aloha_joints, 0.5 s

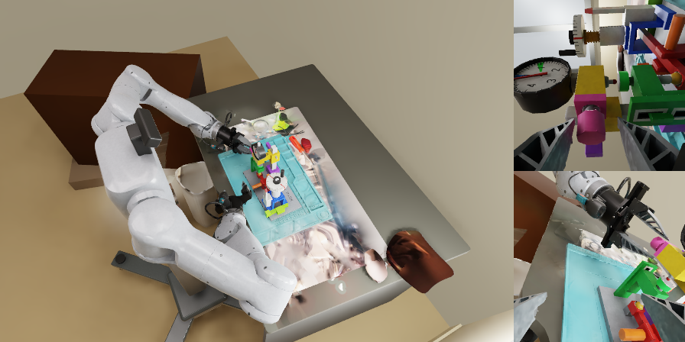R joints -13 -37 -48 -123 23 -10 -29, 273 32 101, 39 86 -31, 85 -21 48, 81. L joints 50 -22 -3 -89 46 -20 49, 410 144 134, 50 -86 2, 5 0 -100, 37. Camera 68 -577 1118, 26 51 -82, 89 -45 0
[0.873, -0.380, -0.057, -1.560, 0.795, -0.352, 0.853, 0.45, -0.219, -0.652, -0.840, -2.145, 0.401, -0.167, -0.513, 0.98]

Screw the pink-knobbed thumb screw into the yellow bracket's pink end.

[0.770, -0.290, -0.065, -1.681, 0.411, -0.587, 0.416, 0.46, -0.219, -0.652, -0.840, -2.145, 0.401, -0.167, -0.513, 1.00]
